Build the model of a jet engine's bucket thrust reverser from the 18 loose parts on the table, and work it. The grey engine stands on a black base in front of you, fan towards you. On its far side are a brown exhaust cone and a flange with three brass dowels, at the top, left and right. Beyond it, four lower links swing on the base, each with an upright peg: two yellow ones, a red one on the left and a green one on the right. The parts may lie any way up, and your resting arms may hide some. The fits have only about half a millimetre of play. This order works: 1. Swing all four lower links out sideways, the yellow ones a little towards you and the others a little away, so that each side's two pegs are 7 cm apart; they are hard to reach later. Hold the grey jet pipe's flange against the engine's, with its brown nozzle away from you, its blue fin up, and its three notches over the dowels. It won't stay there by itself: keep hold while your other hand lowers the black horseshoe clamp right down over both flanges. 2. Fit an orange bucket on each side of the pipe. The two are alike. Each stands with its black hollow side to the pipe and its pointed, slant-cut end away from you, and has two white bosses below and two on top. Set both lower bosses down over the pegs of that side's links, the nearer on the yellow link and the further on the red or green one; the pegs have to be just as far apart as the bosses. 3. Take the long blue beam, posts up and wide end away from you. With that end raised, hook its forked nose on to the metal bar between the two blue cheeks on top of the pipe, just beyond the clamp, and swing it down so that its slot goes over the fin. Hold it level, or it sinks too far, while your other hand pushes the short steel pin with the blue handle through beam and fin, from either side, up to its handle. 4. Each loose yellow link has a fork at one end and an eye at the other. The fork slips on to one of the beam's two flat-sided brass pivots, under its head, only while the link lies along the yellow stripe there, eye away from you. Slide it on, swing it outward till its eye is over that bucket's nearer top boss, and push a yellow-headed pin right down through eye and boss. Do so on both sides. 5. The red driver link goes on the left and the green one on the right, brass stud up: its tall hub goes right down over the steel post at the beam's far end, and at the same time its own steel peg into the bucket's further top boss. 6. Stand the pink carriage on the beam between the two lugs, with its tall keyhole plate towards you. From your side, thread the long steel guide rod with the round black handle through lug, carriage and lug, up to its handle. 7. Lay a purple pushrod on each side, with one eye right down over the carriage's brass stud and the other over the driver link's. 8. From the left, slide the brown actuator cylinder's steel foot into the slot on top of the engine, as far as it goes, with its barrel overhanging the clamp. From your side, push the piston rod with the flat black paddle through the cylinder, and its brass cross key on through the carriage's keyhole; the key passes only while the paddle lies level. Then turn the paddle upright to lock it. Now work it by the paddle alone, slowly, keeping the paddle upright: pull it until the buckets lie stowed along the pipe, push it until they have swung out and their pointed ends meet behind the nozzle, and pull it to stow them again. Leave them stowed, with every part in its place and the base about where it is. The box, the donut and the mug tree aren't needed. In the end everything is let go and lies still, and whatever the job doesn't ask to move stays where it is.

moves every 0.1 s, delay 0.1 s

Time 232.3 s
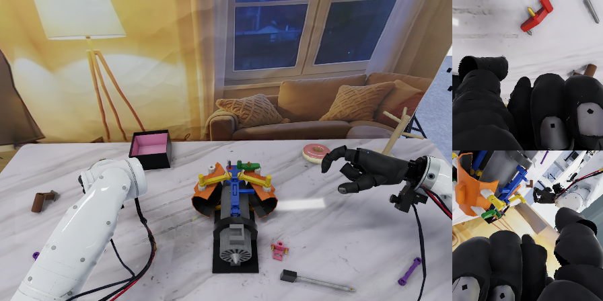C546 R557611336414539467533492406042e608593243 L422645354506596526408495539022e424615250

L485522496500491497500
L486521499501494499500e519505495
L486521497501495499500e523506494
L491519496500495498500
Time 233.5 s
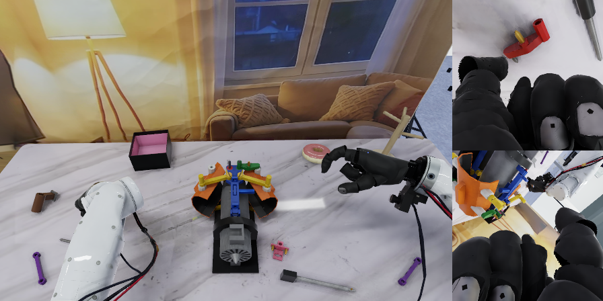C546 R557611336414539467533492406042e608593243 L414663352507596528403500526022e440619246

L496504500e512500499
L498502499
L497499500
L497498500
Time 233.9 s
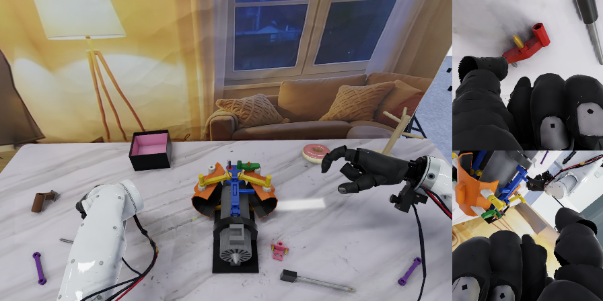C546 R557611336414539467533492406042e608593243 L414665351508596528403500526022e443619246

L497498500
L497498500
L498498500
hold
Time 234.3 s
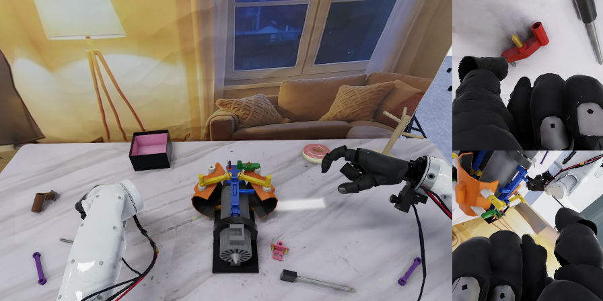C546 R557611336414539467533492406042e608593243 L414665351507596528403500525022e443619246

hold
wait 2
L499506500
L498513500
L498517499
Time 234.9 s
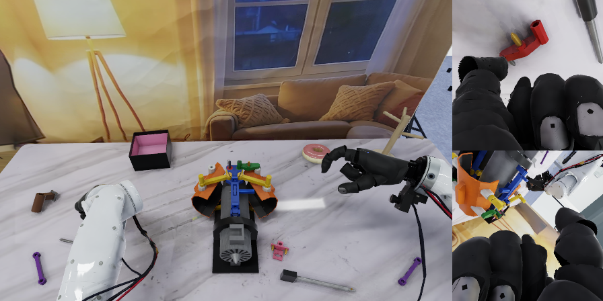C546 R557611336414539467533492406042e608593243 L413666352507596529403499525022e443619246

L499516499
L500513499e509500500
L501508499e510500500
L502507499
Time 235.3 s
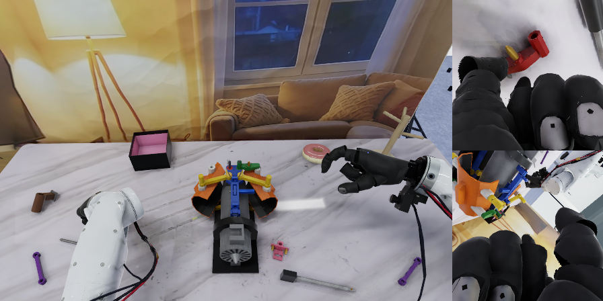C546 R557611336414539467533492406042e608593243 L412672351507596528403499525022e444619246

L501506500
L501508500
L501506500
L502503503500500500491
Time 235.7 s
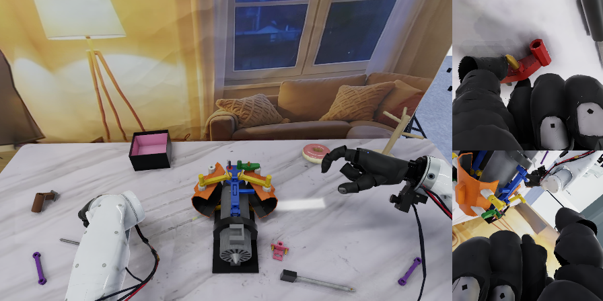C546 R557611336414539467533492406042e608593243 L412674351506596528403499525022e445619246

L503501506500500500491
L502501505501500500481
L502500504501501500486e507499503
L502500501500500500495e507499502
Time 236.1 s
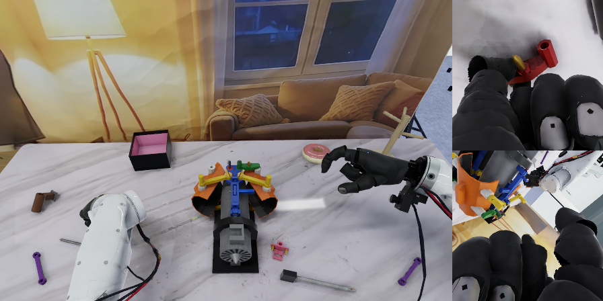C546 R557611336414539467533492406042e608593243 L412674352506596529403498525009e446618247

L502500501500500499495
L501500501500500500495
hold
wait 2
R492497500504504500482 L501486500
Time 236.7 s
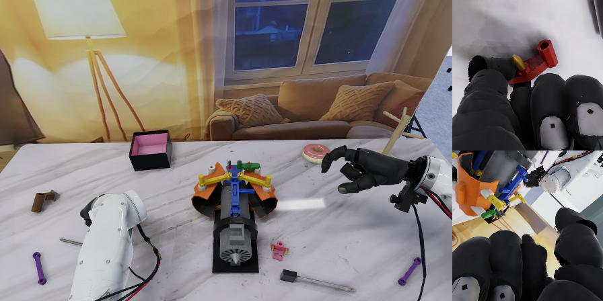C546 R557611336414539467533492406042e608594241 L413674352506596529403499525009e447618247

R485495501507507500482 L500472500
R480495497508508501493 L499463499504501495495
R478495497509509501500 L498462495508501491495
R479496496508508501500 L495466493508499491495
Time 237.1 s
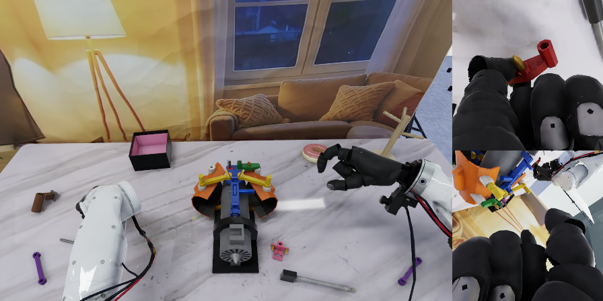C546 R551609337411543483521504402026e607597235 L414662352514594533404505527009e447619244

R479496497508508502500 L496467492507499491495
R478496498509509502500 L498465492508500490495
R478496497508508502500 L497465492508500490495
R478496497508509502500 L498466492508499490495
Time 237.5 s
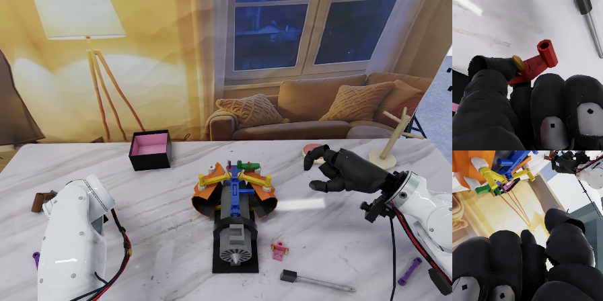C546 R544608337410543497510514402026e603602229 L414650349525588541405515528009e446620240

R477496498509510502500 L500464492508499490495
R478496497508508502500 L502466493508500490495
R479496498508508502500 L503467493508500490495
R478496500509509501500 L504466492508500489495
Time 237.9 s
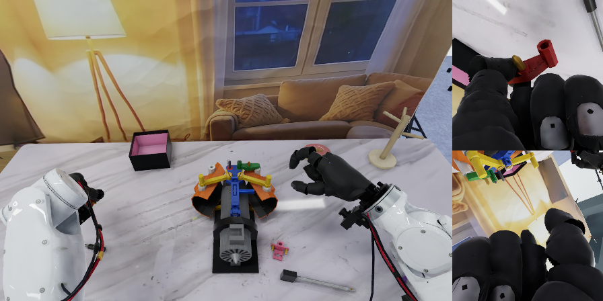C546 R535607337410542515497526404026e595609222 L415637347538578549408526530009e447621238

R477497499508509502500 L505467493508500490495
R477497498508509502500e470515487 L507467494508499490495
R476498498509509502500 L510467493508499490495
R477498498508508503500 L510467494508500490495
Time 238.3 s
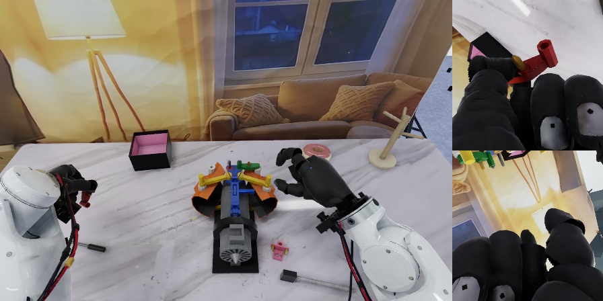C546 R526606337414538535481541411026e582615217 L419622343550564558414537534009e449620237

R477499499508508502500 L512468495508500490495
R476498500508509502500 L515468496508500489495
R477499499508508502500 L516470496508500489495
R477500500508508502500 L518472497508499490495e505500496
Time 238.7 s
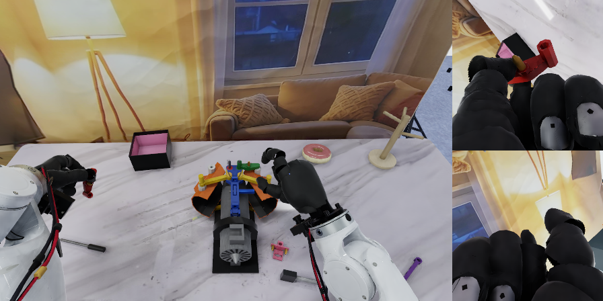C546 R517605338419531550470551420026e571619215 L425610342559549564420546539009e453620238

R476501501508509502500 L523473497508500489495e505500493
R476501501507508502500 L524477497508501491495
R475502503506506502500 L526480498508500490495
R473501505505505501500 L531482500508500489495
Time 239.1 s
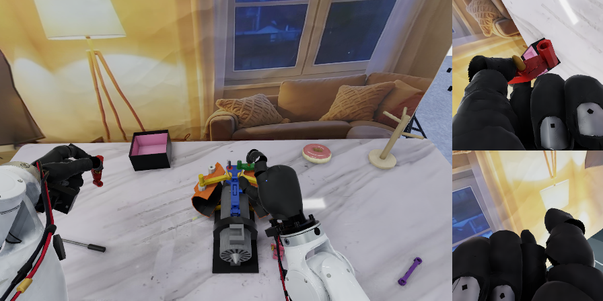C546 R509605339426523563460559430026e562621215 L434600341565532569427552545009e457619236

R473501506504505501500 L530485500507500489495e513499488
R478501509502502501500 L532489502507501489495e510499484
R482503512 L533493503507501490495
R486502513 L533495503506501490495
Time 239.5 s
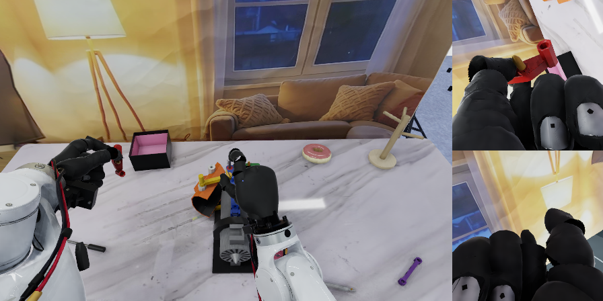C546 R500606342428521566457561434026e555622219 L447595342569514571436557551009e464618231

R491501507 L534497504507501489495e519494481
R496500502 L535500506508500488495e515494478
R500500500 L500500500500500500495
L500500500500500500495
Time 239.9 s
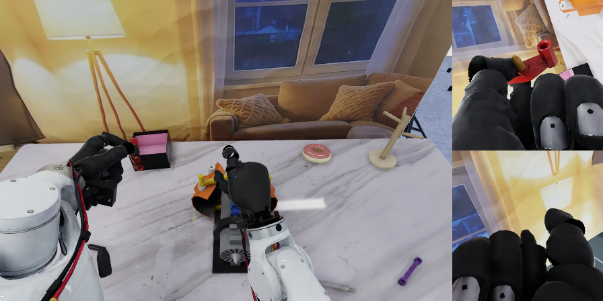C546 R498607344428521566457561434026e554622221 L452593343571508570440558554009e469617229

L502497502
L503499501
hold
hold
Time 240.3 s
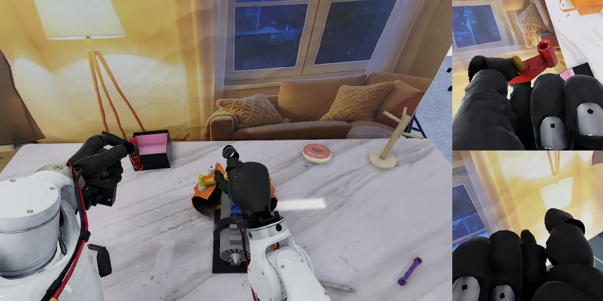C546 R498607344428521566457561434026e554622221 L452593344571507570439558555009e469617229

hold
L501499501e500500500
L505495504503501500495e497501500
L509490508506502500495e493503500
L513486510508503501495e488504500
L518484512509503501495e485505501
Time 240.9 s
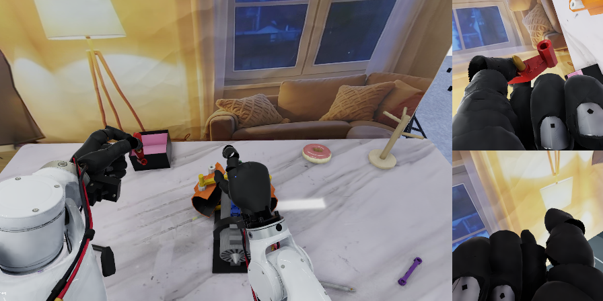C546 R498607344428521566457561434026e554622221 L456589346572501569441554560009e467617229

L522482514510504500495e482506502
L526482513511505499495e479506502
L527483512511504498495e477506502
L529487511509504496495e475506502
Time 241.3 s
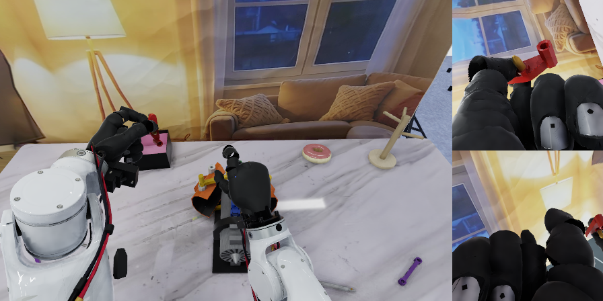C546 R498607344428521566457561434026e554622221 L465581352575488565446545571009e459620230

L529493509507504495495e474505503
L528499508505503494495e474504503
L526506506503503494495e474503502
L523512505500502494495e473502502
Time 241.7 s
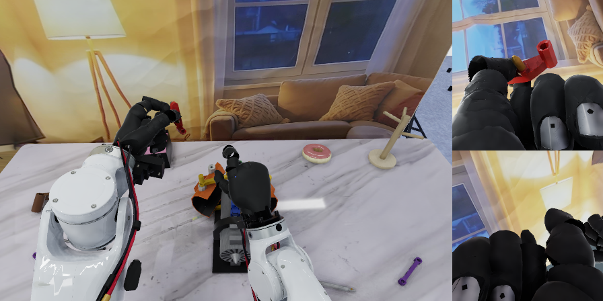C546 R498607344428521566457561434026e554622221 L477579355576475560454545577009e450621230

L519519504497500494495e474501502
L516525503496500494495e475500502
L512529503494499495495e477500502
L508531502493498497495e479499502
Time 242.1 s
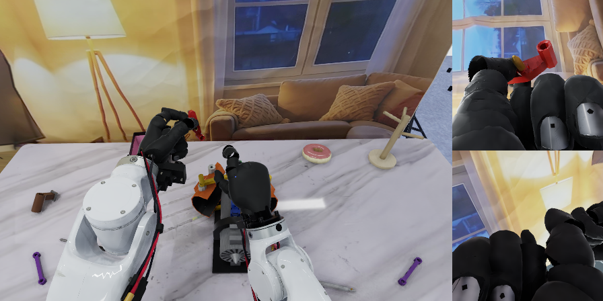C546 R498607344428521566457561434026e554622221 L482587356573470562458553574009e441622231

L506529500493498498495e482499502
L503526500494498498495e485499501
L501520500496498499495e489499501
L500512500e493499501
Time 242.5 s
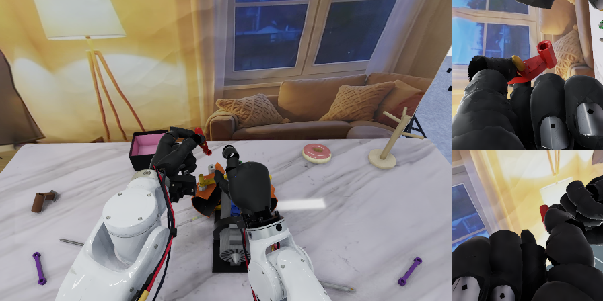C546 R498607344428521566457561434026e554622221 L484599356569474567458562567009e435621231

L500504500e497500501
hold
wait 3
R495500504
R490500507
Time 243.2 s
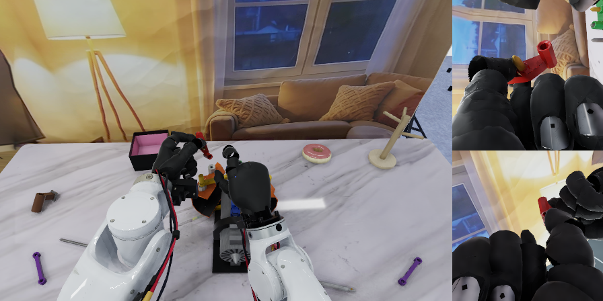C546 R498607344428521566457561434026e553622222 L485600356569474568458562567009e434621231

R487500509
R488501509
R490501508
R494500505
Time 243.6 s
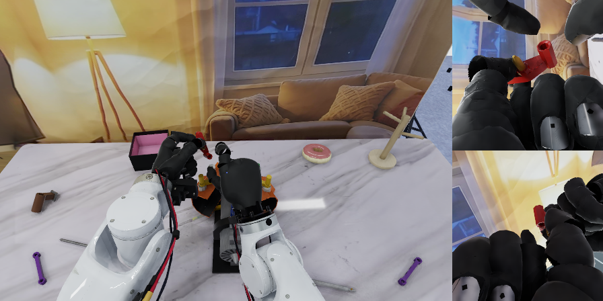C546 R493607348428521566457561434026e551622226 L484600356569474568458562567009e434621231

R496500504
R495501504
R494501505
R496500504
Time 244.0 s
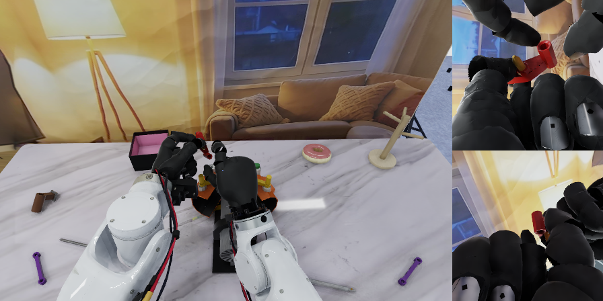C546 R491608349428521566457561434026e549622228 L484600356569474567458562567009e434621231

R496498502500501500489
R495496500500501500489
R496496500500500500481
R498498500500500500485
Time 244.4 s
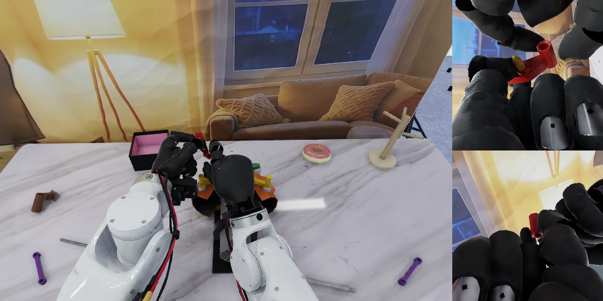C546 R490607350429521567456561434009e548622228 L485600356569474567458562567009e434621231

R498500499500500500495
R498500499500500500495
R498500499500500500495
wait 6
L500500500499500500517
L500500500499500500517
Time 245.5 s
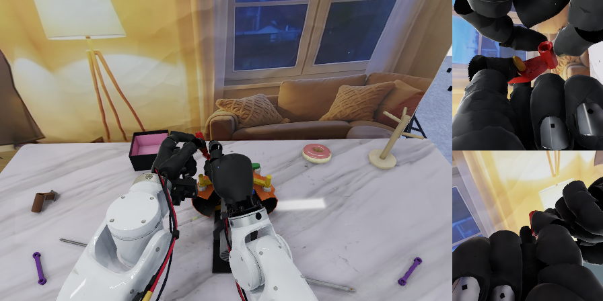C546 R490607350429521567456561434009e548622228 L484600356569474568458562566009e434621231

L500499500500500499511
R503500502
R503500502
R503501501
